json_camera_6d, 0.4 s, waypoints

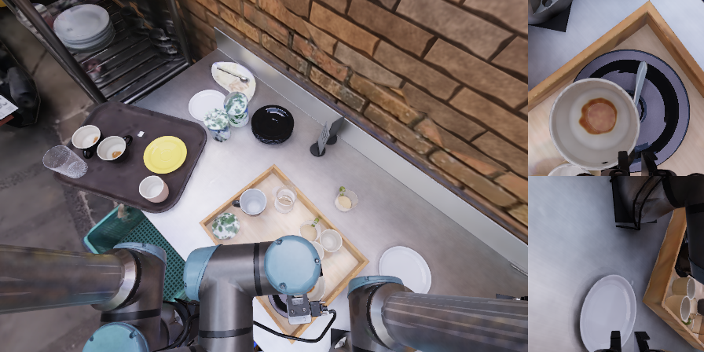R 531 277 540, -71 8 69, -64 -47 -61, 14. L 69 242 606, 9 41 91, -99 12 5, 14. Camera 766, 0 -40 -92
{"right": {"position": [0.531, 0.277, 0.540], "rotation": [-0.276, 0.880, -0.385, -0.643, -0.467, -0.607], "gripper": 0.014}, "left": {"position": [0.069, 0.242, 0.606], "rotation": [0.088, 0.906, -0.414, -0.992, 0.119, 0.050], "gripper": 0.014}}

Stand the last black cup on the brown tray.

{"right": {"position": [0.531, 0.277, 0.540], "rotation": [-0.276, 0.881, -0.385, -0.644, -0.467, -0.606], "gripper": 0.014}, "left": {"position": [0.066, 0.268, 0.603], "rotation": [-0.010, 0.919, -0.393, -0.989, 0.048, 0.137], "gripper": 0.014}}
